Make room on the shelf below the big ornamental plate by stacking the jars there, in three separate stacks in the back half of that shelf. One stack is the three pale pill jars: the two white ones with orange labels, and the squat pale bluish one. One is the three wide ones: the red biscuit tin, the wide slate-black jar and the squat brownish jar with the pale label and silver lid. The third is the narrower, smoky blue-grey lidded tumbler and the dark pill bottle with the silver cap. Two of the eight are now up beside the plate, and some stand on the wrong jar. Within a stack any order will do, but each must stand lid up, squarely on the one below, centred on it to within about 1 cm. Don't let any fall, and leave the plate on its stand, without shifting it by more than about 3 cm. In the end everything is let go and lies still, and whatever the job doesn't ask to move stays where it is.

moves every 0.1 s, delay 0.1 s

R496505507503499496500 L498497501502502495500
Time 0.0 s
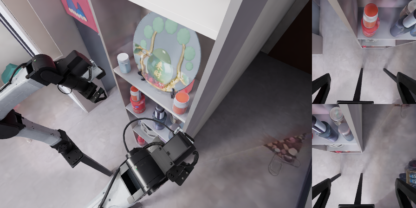C558 R519638282531588536575501434098 L436641355527590536577502436098

R493510514506498493500 L495494502505504491500
R487516522510497491494 L493489501509507488500
R485518525513498490494 L492484501512510487500
R487515519510499493500 L494486500510510491500
R488518519510500494495 L495489500510511492500
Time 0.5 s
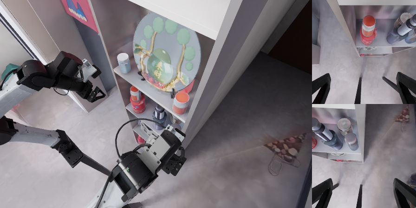C558 R516645291538579548579499439093 L434639356539582542574499433098

R490520524512500492495 L497491501511512491500
R489519519510500494500 L496491500510511492500
R489519519510500494495 L496489498510512491500
R490519523513500492495 L498488499511513490500
R490518519510500494500 L498490498510512491500
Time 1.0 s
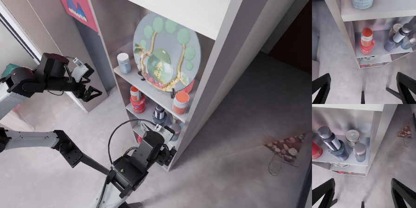C558 R512653302544565562582500443085 L432636359553570548567499426098

R490521518510501495495 L498489497510513491500
R491519523513501493495 L499488498511514489500
R491518519510501494500 L500489497509513490500
R492524516507501496500 L501490494508514491500
R495525519507501495500 L502489494508514490500
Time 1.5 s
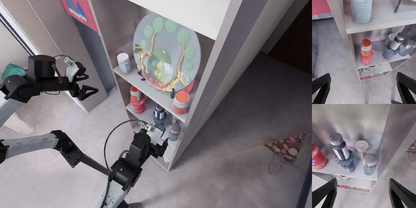C558 R508662313547549574584500446079 L430633361566556549560500420098

R493534521505500496500 L501488495509513489500
R495530513 L503490493507512491500
R493526515505500496500 L503489492507513490500
R492520523512500493500 L501487495508514488500
R490523519509499495500 L500488494508513489500
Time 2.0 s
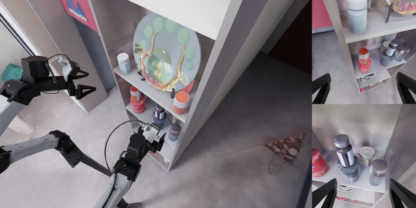C558 R505670322548534581586500449079 L429631362577543547552500415098

R491532517506500496500 L501488492508515487500
R491526522511499493500 L502486491509516485500
R491525520507499494500 L501488491507514487500
R493529518503499496500 L502489489505515488500
R496515520507500494500 L501488490505514487500
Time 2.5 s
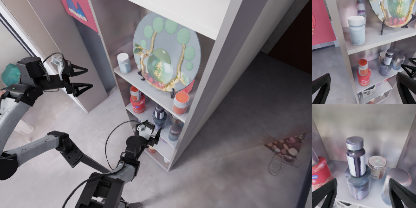C558 R501680332547516587588502452079 L428628364588524541542502409098

R497510522508499494500 L500489491504513488500
R498507518504500496500 L500493489500510491500
R502499518504500496500 L500493491499510490500
R503493518505500496500 L499493494500510489500
R504495517504500497500 L498495494497510490500
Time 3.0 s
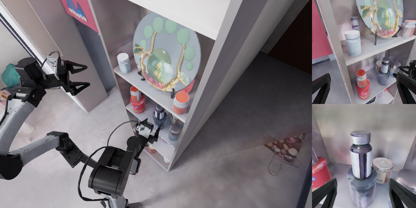C558 R500686338546508588588501453079 L427624365594508533533506406098

R504496515504500498500 L498498494494509491500
R503493512504500498500 L499499494494507494500
R502493509503500498500 L498499495494508492500
R502492507503500498500 L497496497497508490500
R502492507503500498500 L497500498492508491500
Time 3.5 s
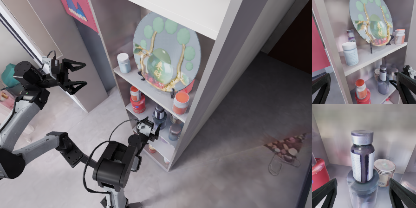C558 R501687340546507588588501453079 L426619364597494524525513404098

R502492507503500498500 L497505500485507493500
R501491507503500498500 L497504502485506494500
R501493505 L497502501488504496500
R501497503 L498503502488503497500
R500498501 L498503502491501499500
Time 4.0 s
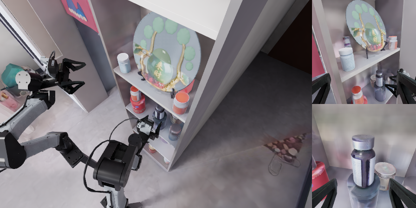C558 R501685342546504588589501453079 L426620364598487516518508402098

L499501500494500499500
L499500500497500500500
L498499499
L498499499
L499499499
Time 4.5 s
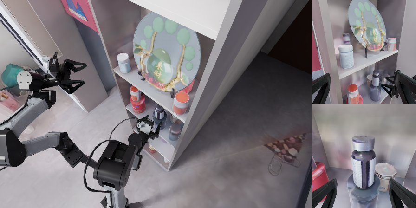C558 R501685342546503588589500453079 L425621364598487516517500401098

hold
hold
hold
hold
R510502511499501501500
R520505522498502501500
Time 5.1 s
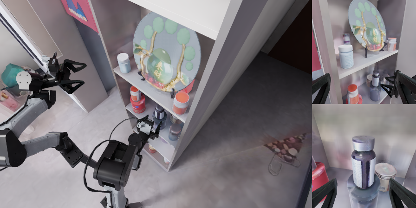C558 R501685343546503588589500454079 L425620364598487516517500401098

R519506523
R518506520
R515506521
R513504521
R511504518
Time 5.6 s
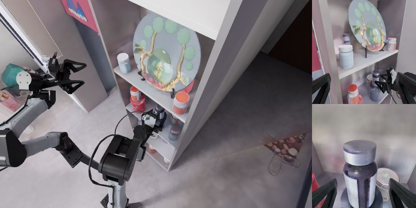C558 R508685352549504587587500451079 L425620364598487516517500401098

R507504512
R505504509500498501500
R504505505499498501460
R503506503499498501460
R503505502499498501479
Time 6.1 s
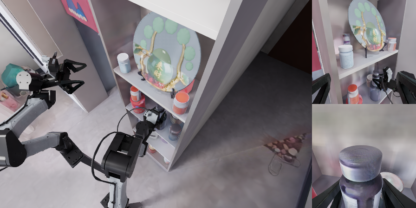C558 R509685356549504587587500451055 L425620364598487516517500401098

R503505502499499501486
R503505501499499501486
R503505501499499501487
R499492501500498500490
R494479501
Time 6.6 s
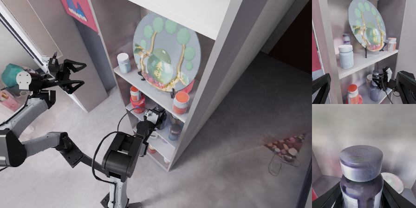C558 R510685357548504587587501452051 L425620364598487516517500401098

R494479500
R494480499503498499490
R495481499504498499490
R495482499504499499490
R495482499504499499490
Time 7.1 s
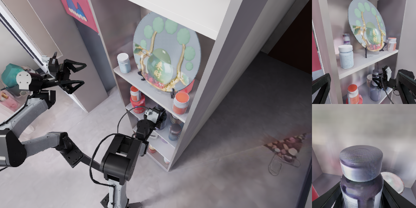C558 R510685357548507588588500452051 L425620364598487516517501401098

R495482499504499499490
R497484498504499499490
R497491498
R498499498
R498503498
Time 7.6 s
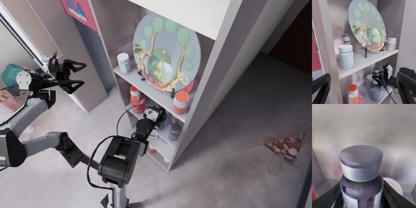C558 R510680357547503588588501453051 L425620364598487516517501401098

R498502499
hold
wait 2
R509502488498506501490
R519504477497512501490
R519503479497511501490
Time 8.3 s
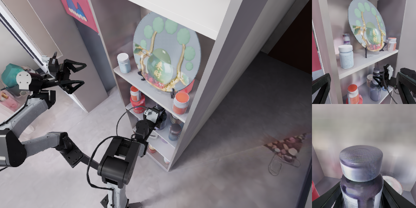C558 R509681355548504588588500452051 L425620364598487516517501401098

R527497476498515501490
R535493470499519500490
R534491471500519500490
R535490469500520500490
R536492468499521501490
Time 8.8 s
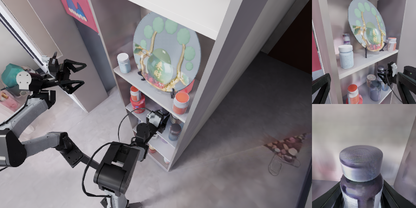C558 R516678347560504580580500440051 L425620364598487516517501401098

R534494470499520501490
R532493472500519501490
R529494475501517501490
R526496477501515501490
R522503481500513501490
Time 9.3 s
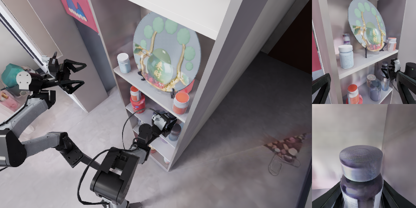C558 R525673339573503568568500427051 L425620364598487516517501401098

R518509484499511501490
R516512486499509501490
R515514488499508501490
R513519490498507502490
R511524492497506502490
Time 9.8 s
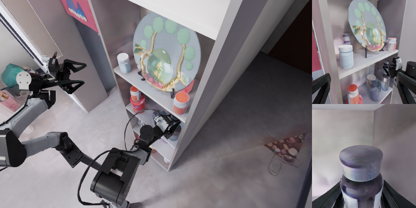C558 R528672335578500563563501422051 L425620364598487516517501401098

R510527493497506502490
R510527494497505502490
R510524494496505503490
R509520493496505503490
R509516493497505502490
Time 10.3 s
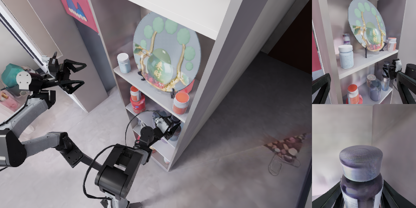C558 R529675335578500562562502422051 L425620364598487516517501401098

R509516493497505502490
R509516493497505502490
R509517493496505503490
R507514494497504502490
R504508497498503501490
R502505499
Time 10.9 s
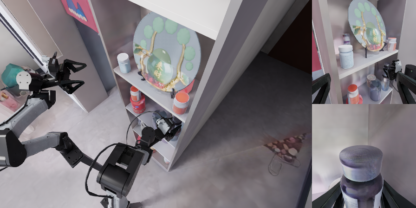C558 R531678334580502560560500420051 L425620364598487516517501401098

hold
hold
hold
hold
R500505501
R500510500
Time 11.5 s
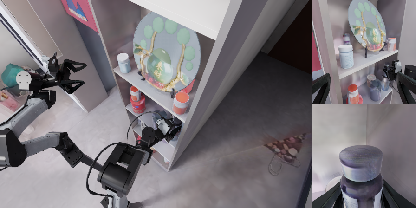C558 R531679333581503558559500419051 L425620364598487516517501401098

R500509500500500500516
R500504500500500500516
R500503499500500501511
hold
hold
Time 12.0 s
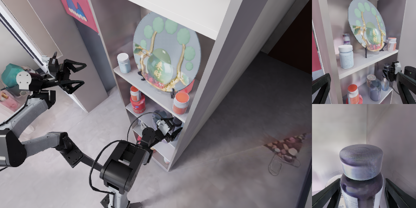C558 R531681334581503558558500419066 L425620364598487516517501401098

hold
R490490498502498499500
R479479497504497498500
R473479492504497498500
R470478489505498498500
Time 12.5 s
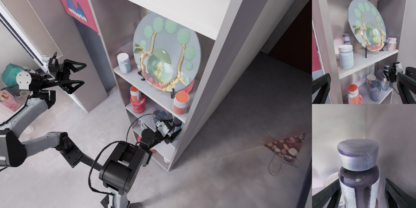C558 R529681332581504559559500419066 L425620364598487516517501401098

R468486491504497499500
R466492493502496500500
R463495506502493500505
R462497517502491500505
R462502524501490500500
